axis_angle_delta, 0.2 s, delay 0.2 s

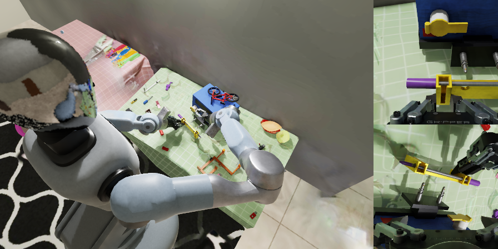R 547 -3 137, 22 59 -77, -24 80 55, 103. L 508 103 31, 70 -9 -71, -15 -99 -2, 20. Camera -15 -393 1122, 41 36 -84, 67 -75 0

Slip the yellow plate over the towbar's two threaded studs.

right position: 0.0 0.0 -0.1; rotation: 0.70 0.36 -0.62 0.1
left position: 1.1 -0.4 0.2; rotation: -0.85 0.07 0.52 0.8; gripper: 0.0
